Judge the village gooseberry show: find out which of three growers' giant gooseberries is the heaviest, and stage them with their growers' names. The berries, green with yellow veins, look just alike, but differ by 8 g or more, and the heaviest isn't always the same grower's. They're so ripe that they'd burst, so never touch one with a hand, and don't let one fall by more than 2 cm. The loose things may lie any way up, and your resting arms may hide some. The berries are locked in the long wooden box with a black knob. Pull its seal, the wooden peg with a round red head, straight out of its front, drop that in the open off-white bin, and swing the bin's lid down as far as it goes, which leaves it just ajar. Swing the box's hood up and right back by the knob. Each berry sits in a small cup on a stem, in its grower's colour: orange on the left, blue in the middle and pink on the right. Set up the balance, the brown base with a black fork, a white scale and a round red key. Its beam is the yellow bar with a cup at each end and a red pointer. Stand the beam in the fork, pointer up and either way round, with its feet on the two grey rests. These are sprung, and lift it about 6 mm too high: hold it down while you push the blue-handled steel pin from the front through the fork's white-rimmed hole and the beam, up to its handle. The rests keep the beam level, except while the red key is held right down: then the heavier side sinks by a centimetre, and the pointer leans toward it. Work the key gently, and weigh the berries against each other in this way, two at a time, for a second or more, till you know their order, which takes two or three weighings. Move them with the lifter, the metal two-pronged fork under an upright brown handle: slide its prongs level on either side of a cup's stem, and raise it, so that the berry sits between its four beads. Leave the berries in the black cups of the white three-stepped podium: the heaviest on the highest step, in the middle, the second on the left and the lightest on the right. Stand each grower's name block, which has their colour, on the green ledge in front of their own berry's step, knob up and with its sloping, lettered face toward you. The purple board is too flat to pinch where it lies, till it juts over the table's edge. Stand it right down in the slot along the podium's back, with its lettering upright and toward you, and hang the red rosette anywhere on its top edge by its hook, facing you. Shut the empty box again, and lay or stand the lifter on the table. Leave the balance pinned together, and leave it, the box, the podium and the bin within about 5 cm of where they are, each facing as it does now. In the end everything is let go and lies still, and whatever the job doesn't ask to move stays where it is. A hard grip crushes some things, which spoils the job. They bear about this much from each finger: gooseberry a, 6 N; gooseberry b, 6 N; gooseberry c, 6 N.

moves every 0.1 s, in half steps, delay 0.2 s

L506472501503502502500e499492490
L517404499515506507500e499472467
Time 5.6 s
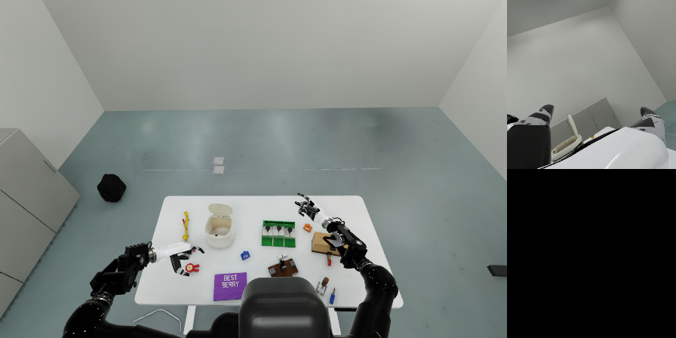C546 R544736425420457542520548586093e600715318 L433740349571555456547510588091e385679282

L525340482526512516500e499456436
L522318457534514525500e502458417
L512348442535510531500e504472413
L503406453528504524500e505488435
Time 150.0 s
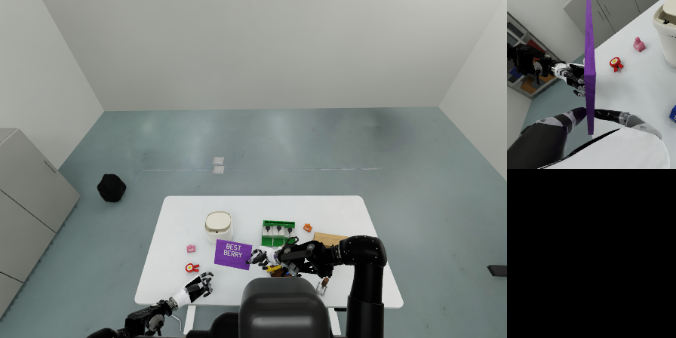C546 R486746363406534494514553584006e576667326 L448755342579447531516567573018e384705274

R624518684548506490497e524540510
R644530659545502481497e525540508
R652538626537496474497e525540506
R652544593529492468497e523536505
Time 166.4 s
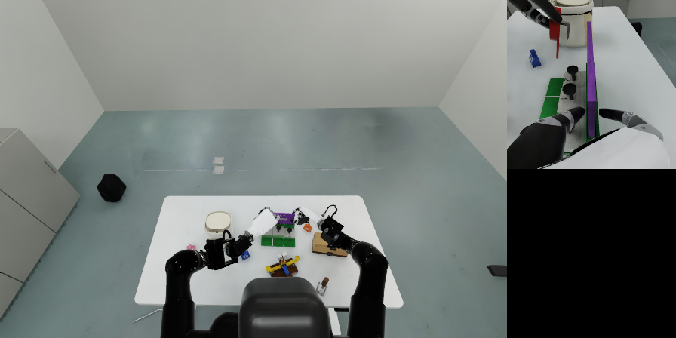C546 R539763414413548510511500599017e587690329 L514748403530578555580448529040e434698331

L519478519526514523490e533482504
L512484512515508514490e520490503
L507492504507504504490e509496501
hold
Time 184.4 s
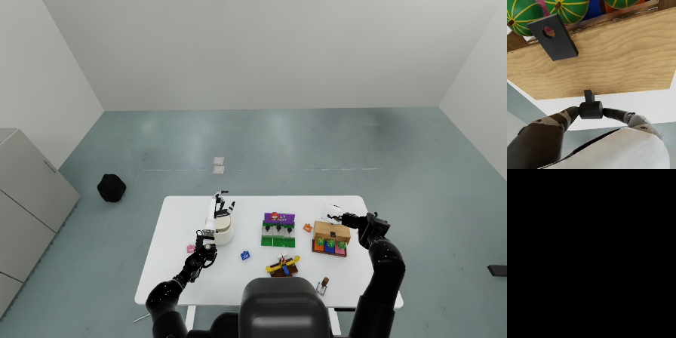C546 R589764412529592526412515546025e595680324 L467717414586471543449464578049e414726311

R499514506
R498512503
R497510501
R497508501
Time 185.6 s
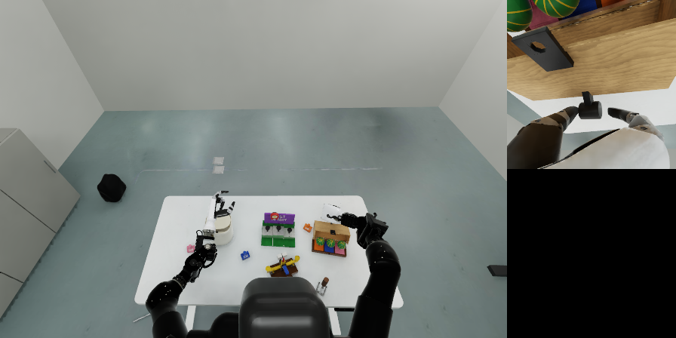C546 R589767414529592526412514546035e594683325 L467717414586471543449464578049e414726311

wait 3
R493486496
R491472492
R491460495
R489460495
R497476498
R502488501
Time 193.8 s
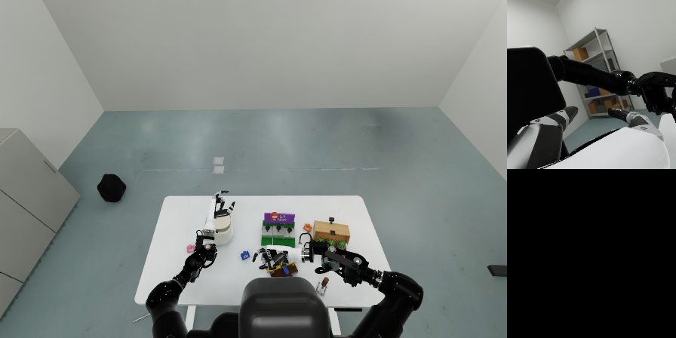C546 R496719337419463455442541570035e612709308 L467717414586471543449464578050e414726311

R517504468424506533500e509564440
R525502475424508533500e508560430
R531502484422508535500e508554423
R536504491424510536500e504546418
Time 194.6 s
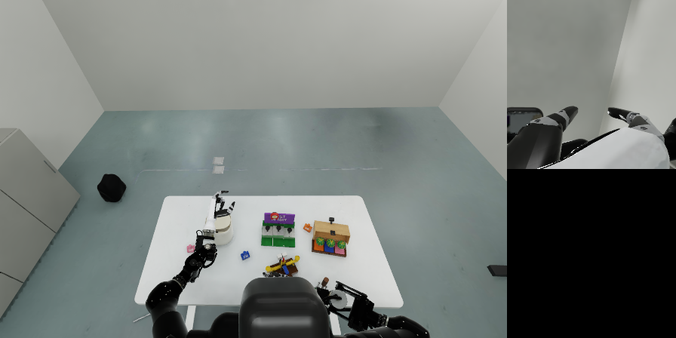C546 R508720331454420538419556518036e615730279 L467717414586471543449464578050e414726311

R562528510435520537500e494502407
R567534509437522538500e493494409
R570540505440524536500e491486412
R570544501444526534500e488480416
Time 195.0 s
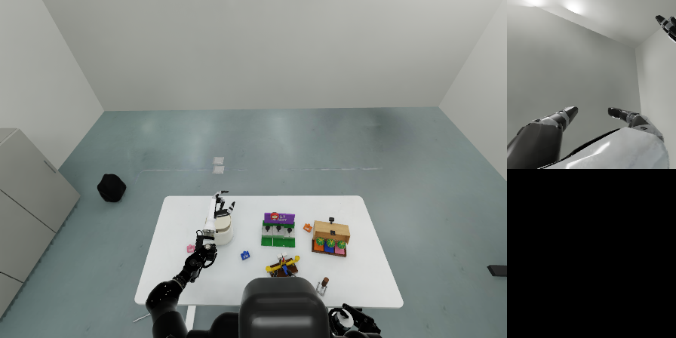C546 R522725334483440578407536507036e614731260 L467717414586471543449464578050e414726311

R572546497447526533500e487474422
R571548492451526531500e487468429
R568550488454528528500e486466435
R564550483458528526500e486464442
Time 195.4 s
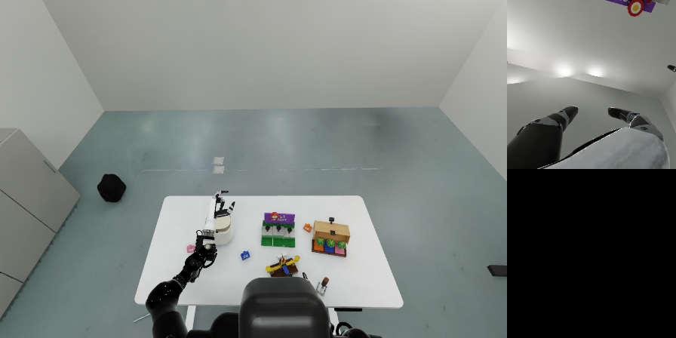C546 R537734334510474596403517515036e612726245 L467717414586471543449464578050e414726311

R560548478463526522500e486462449
R556544478467524520500e488462455
R550538476471522517500e488464462
R542532477474518515500e489466468
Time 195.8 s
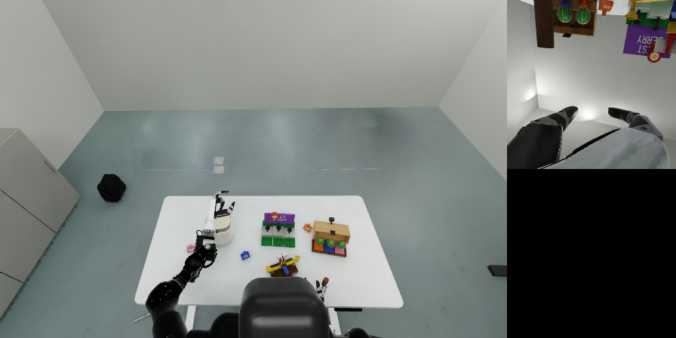C546 R550744331530505595405507530036e609719234 L467717414586471543449464578050e414726311

R537528478479516511500e491470473
R529522480483514508500e493478481
R520516486487510506500e494484487
R510508492493506503500e495490492
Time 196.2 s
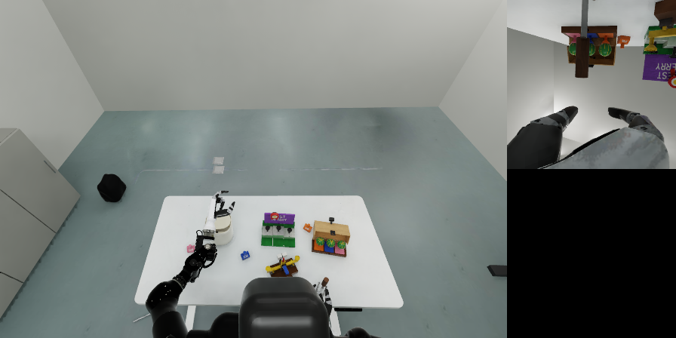C546 R558751327540522589409504540036e607713229 L467717414586471543449464578050e414726311

R503502495e498498496
R501500498
hold
hold
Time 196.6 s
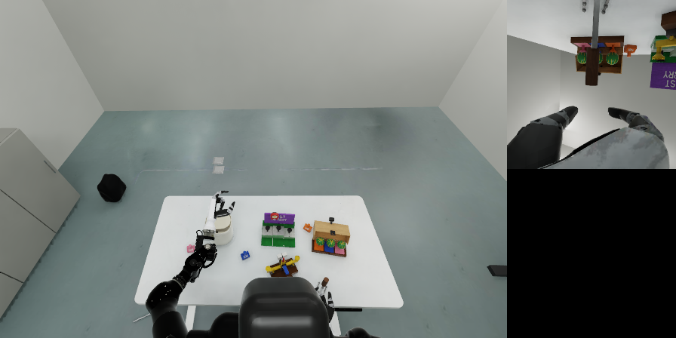C546 R559752326542525587410504542036e607712228 L467717414586471543449464578050e414726311

hold
R505512510
R509520520
R510524518
R505516510
R505514508
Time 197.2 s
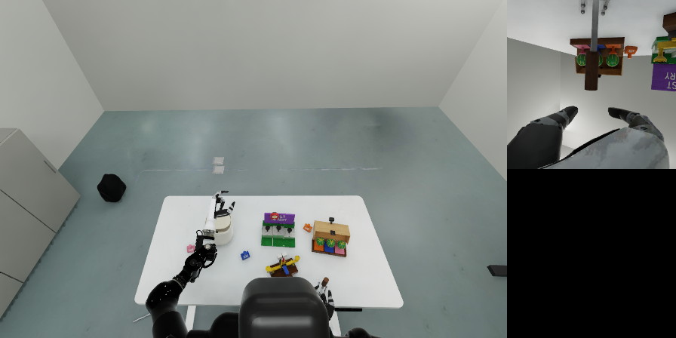C546 R560754329542526587410504543036e607714229 L467717414586471543449464578050e414726311

R506514509
R505514510
R505514510
R506516509
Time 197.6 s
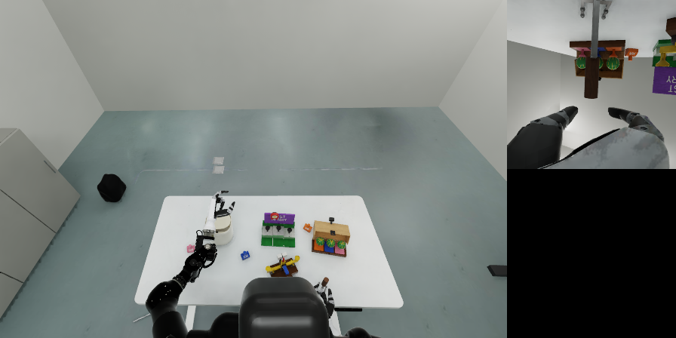C546 R561756330542525587410504543036e607716230 L467717414586471543449464578050e414726311

R506516509
R505512508
R503506502
R503504499
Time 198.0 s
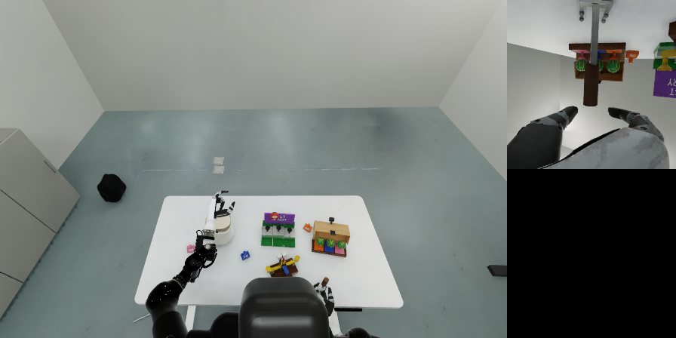C546 R562758332542526587410504543036e607718231 L467717414586471543449464578050e414726311

R503504499
R501504498
R501504498
R500504500
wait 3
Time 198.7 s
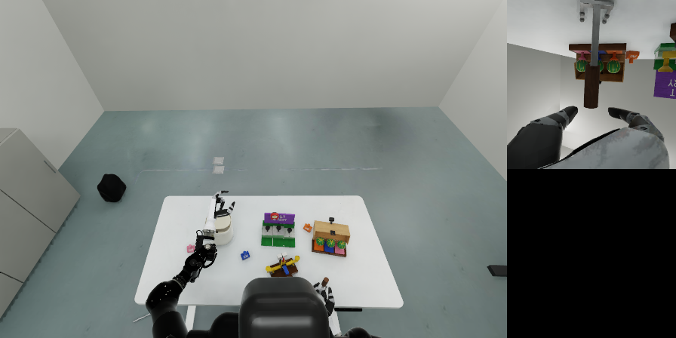C546 R562759332542526587410504543036e607719231 L467717414586471543449464578050e414726311

R505504508
R508506517
R513508524
R514508530
R511506523
R507502516
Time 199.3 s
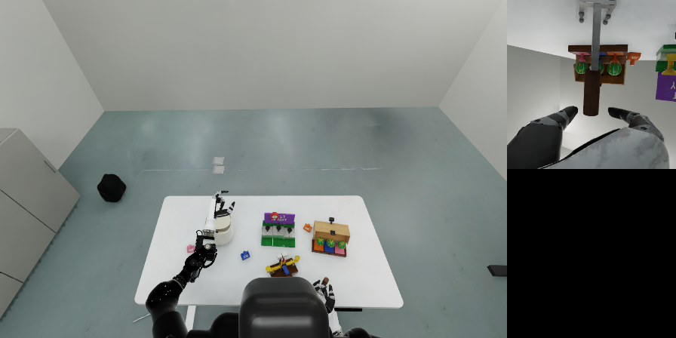C546 R564760336542526587410504543036e607720232 L467717414586471543449464578050e414726311

R505502508500498500463
R502500504500498500463
R500498500501500498485
R500498500500500500485e494502494
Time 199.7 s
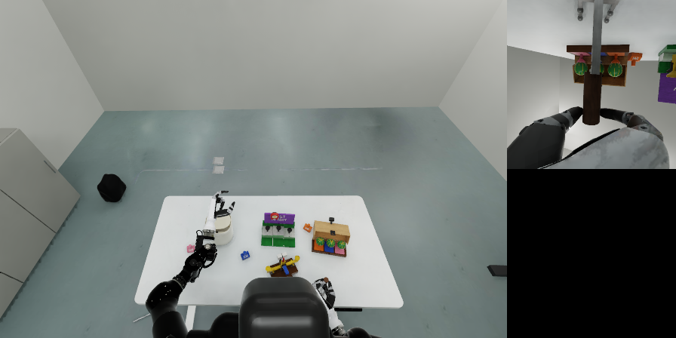C546 R565761339542526587409504542019e608722234 L467717414586471543449464578050e414726311

R500500500500500500485
R500490500
R500484500
R500466500
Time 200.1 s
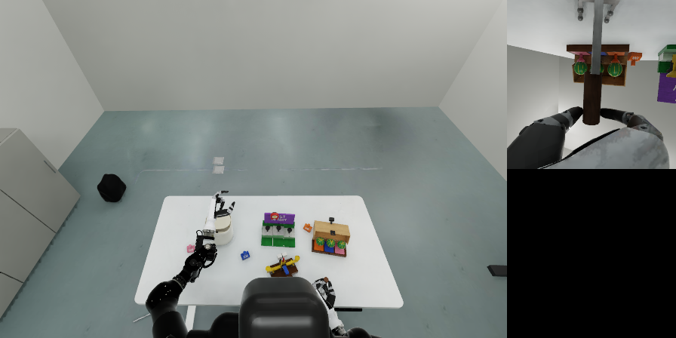C546 R566761338542526587409505542019e608721234 L467717414586471543449464578050e414726311

R500454500
R497460501
R497472501
R500484500
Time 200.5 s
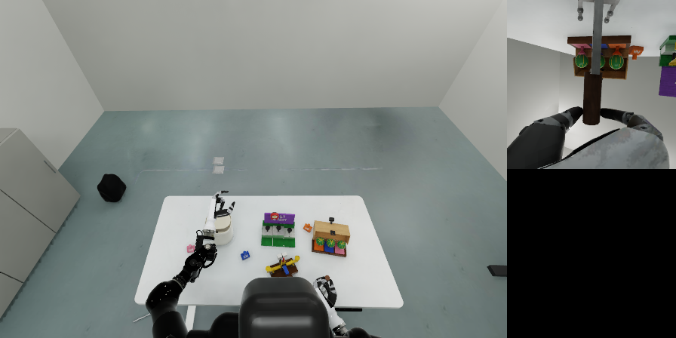C546 R566754338542525587409505542019e609718233 L467717414586471543449464578050e414726311

R500492500
R500494500
R499494502
R497494501
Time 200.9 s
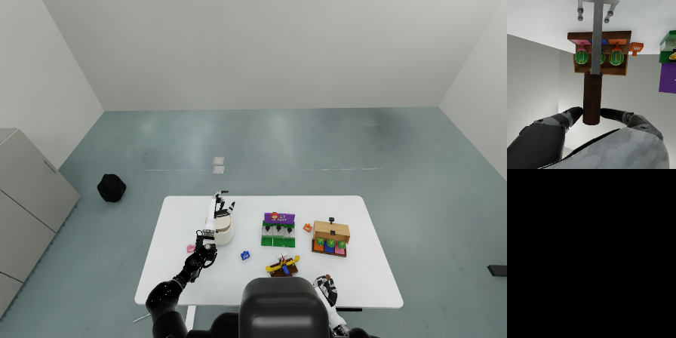C546 R566753338542526587409505542019e610716233 L467717414586471543449464578050e414726311

R497494501
hold
hold
hold
hold
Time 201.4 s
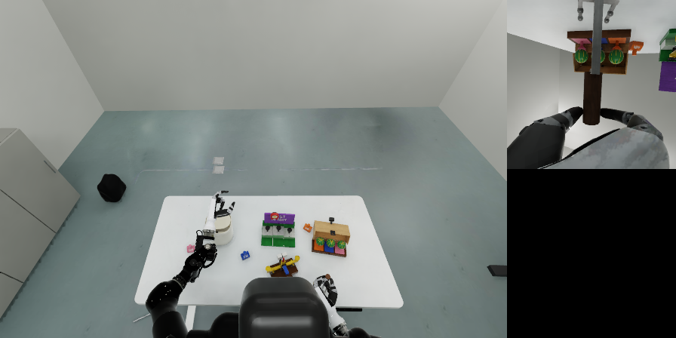C546 R565752338542525587409504542019e610716233 L467717414586471543449464578050e413727309

L500504488499502494500e495506492
L497510458495508481500e486520470
L492516425493514465500e473534441
L483518401491516457500e465538422
L474510397491514457500e466534414
L470502411492508463500e471524421
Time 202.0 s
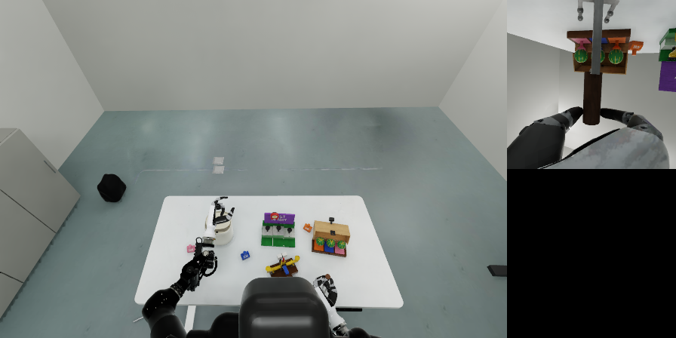C546 R565752338542525587409504542019e610716233 L466717400580453537449479583050e410731302

L478504440494504475500e481514446
L488504474498502492500e491506476
L495502492
hold
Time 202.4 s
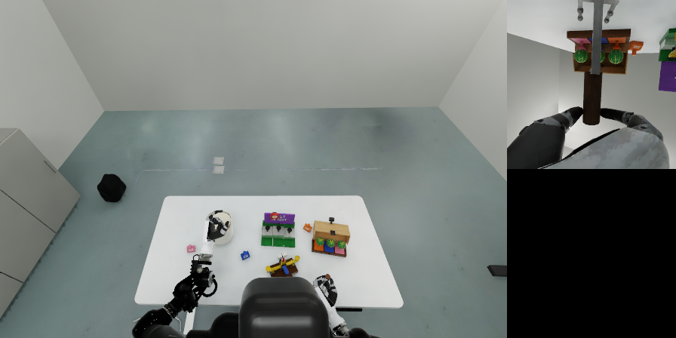C546 R565752338542525587409504542019e610716233 L461717388572440535450491586050e406735291

hold
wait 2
R502496515500496500490
R504494528500492500490
R506488551500486500490
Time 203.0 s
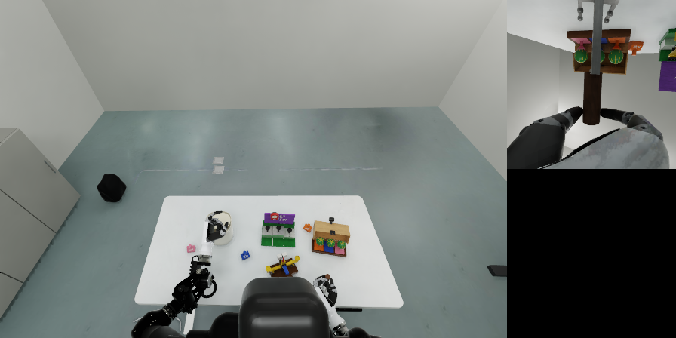C546 R566752339541526587409504541019e611717235 L461717388572440535450491586050e406735290

R507490565500482500490
R509490562502484497490
R511498563502486497490
R512504568500484496490
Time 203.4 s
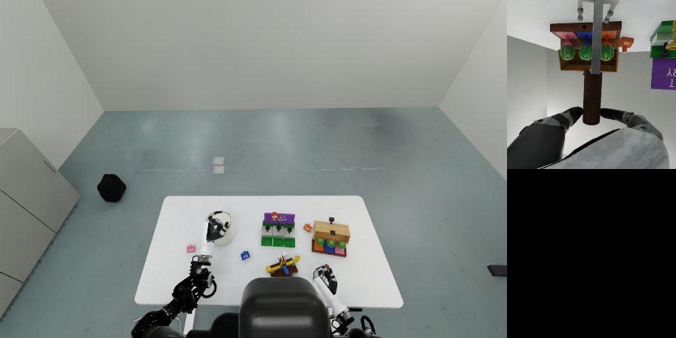C546 R566750349532527591405503532019e615718242 L461717388572440535450491586050e406735290

R514502572500482496490
R511500544502490497490
R512504538502494497490
R508512540500490500490
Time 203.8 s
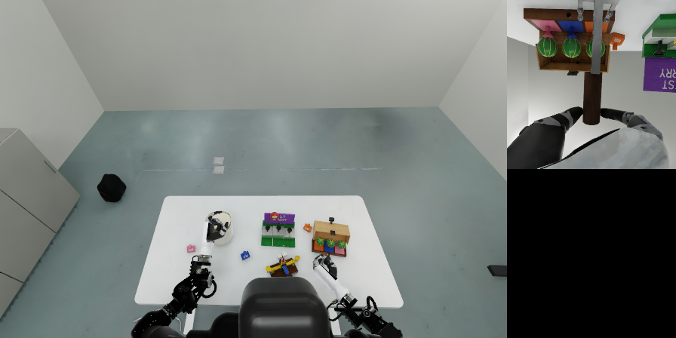C546 R567750362521526594402504521019e619720253 L461717388572440535450491586050e406735290

R512510542500492500490
R509508536500494500490
R507508528500494500490
R506506520
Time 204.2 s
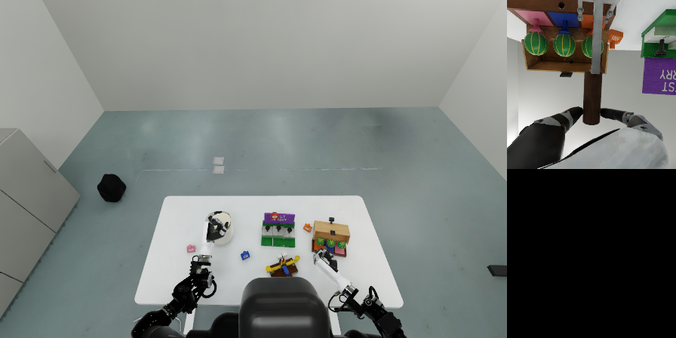C546 R568752369514526595401504514019e619723258 L461717388572440535450491586050e406735290

R506506518
R507508516500498500490
R507510516498496499490
R507508516
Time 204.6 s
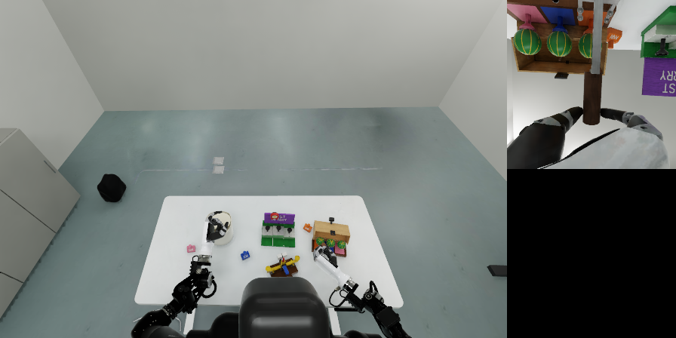C546 R568753372512526596401504511019e619724262 L461717388572440535450491586050e406735290

R507508516500498500490
R505508510
R504504505
R503502502
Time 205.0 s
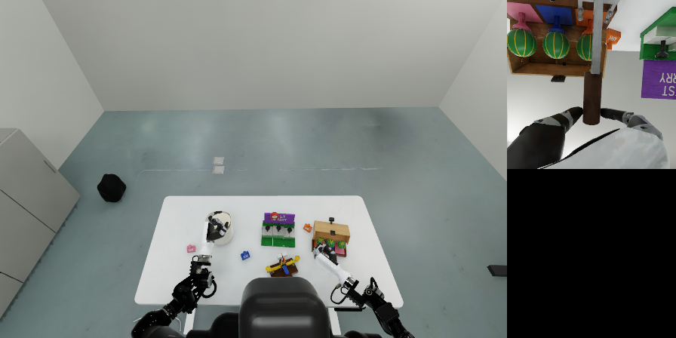C546 R569754375510526596400504509019e619725264 L461717388572440535450491586050e406735290

R504504500
R504504500
R504504500
hold
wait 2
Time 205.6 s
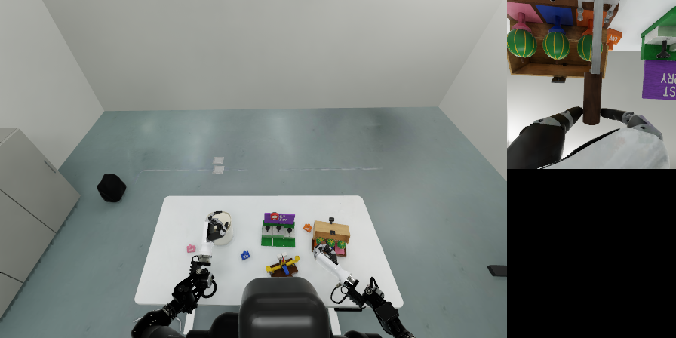C546 R569754375510526596400504509019e618726265 L461717388572440535450491586050e406735290

hold
R501500506
R502500508
R502498515
R503500523
R504498528
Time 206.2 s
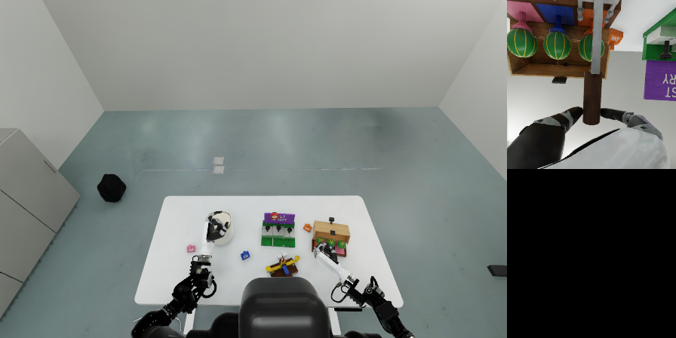C546 R569754376510526596401504509019e618726265 L461717388572440535450491586050e406735290

R503498525
R502498520
R502500515
R501500514
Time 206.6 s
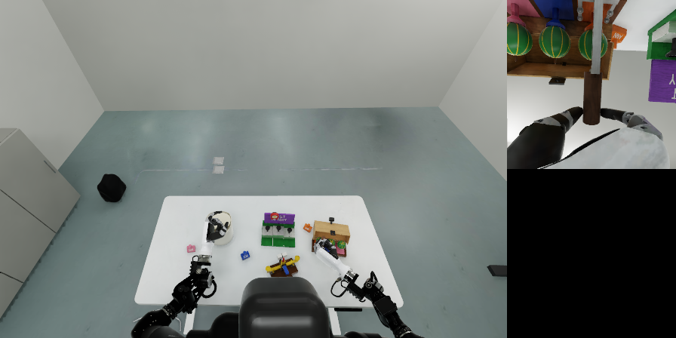C546 R570754381510526596401505509019e618728269 L461717388572440535450491586050e406735290

R501500514
R502500513e504494517
R500500512e505492515
R504496512
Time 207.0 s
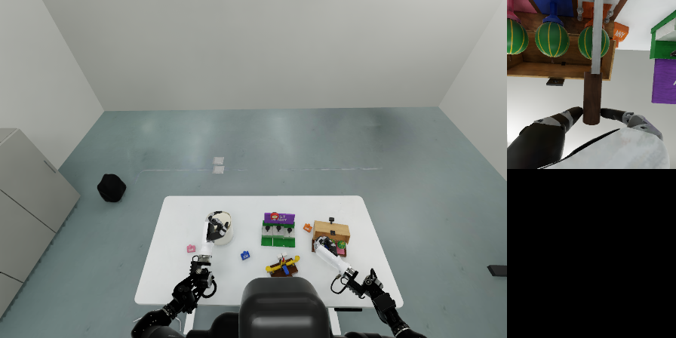C546 R570754384510527596400504509019e617728272 L461717388572440535450491586050e406735290

R502496508
hold
hold
hold
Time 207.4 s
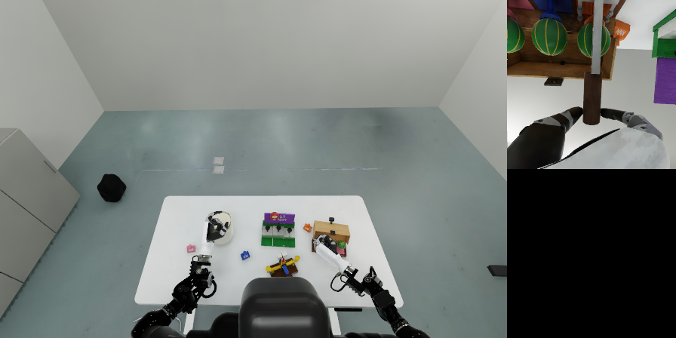C546 R571754385510526596401504509019e618727273 L461717388572440535450491586050e406735290

R500500500
R500496500
R500492500
R500486500498498499490
R498482499
R496480500
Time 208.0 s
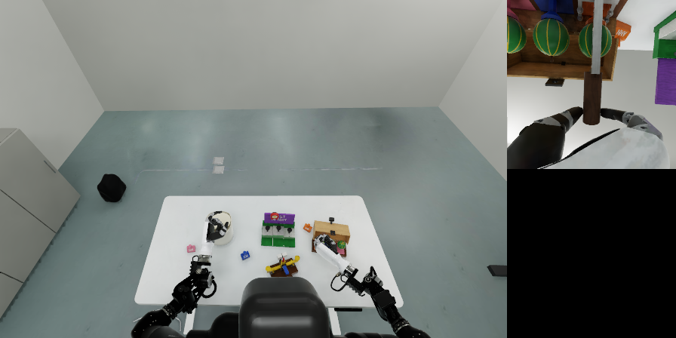C546 R571754385510528595401504509019e618727273 L461717388572440535450491586050e406735290

R496482500
R497482501
R497486501
R497486501
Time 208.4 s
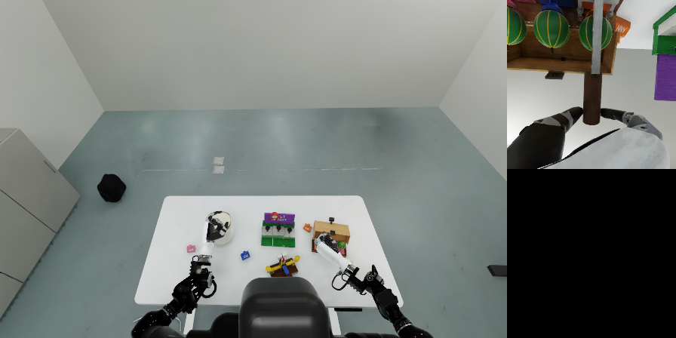C546 R571751385510528595400505508019e619725273 L461717388572440535450491586050e406735290

R498490499
R498492499
R498494499
R498496499
